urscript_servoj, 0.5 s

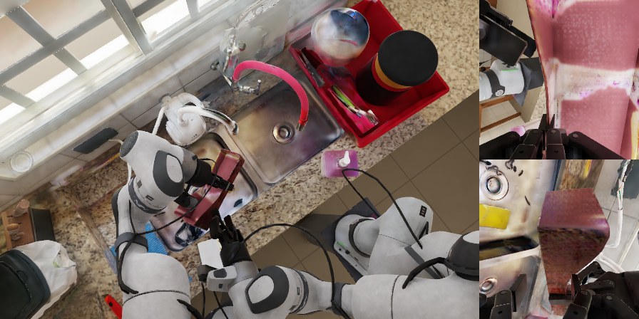R joints 30 -15 38 -146 -61 126 8, 333 70 274, 80 -19 -57, 60 26 76, 55. L joints 20 10 -40 -116 -27 98 -131, 393 3 261, -53 -37 -76, 68 35 -65, 3. Camera 318 16 1214, 13 -9 -99, -58 -82 0
servoj([0.5164, -0.2630, 0.6566, -2.5548, -1.0652, 2.1962, 0.1435]) # right
rq_move(96) # right
servoj([0.3405, 0.1774, -0.6908, -2.0277, -0.4691, 1.7133, -2.2799]) # left
rq_move(245) # left

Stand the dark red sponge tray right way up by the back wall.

servoj([0.5959, -0.5751, 0.5316, -2.6784, -0.8033, 2.1768, 0.0233]) # right
rq_move(1) # right
servoj([0.3778, 0.1230, -0.6614, -2.0755, -0.4437, 1.7117, -2.1813]) # left
rq_move(255) # left
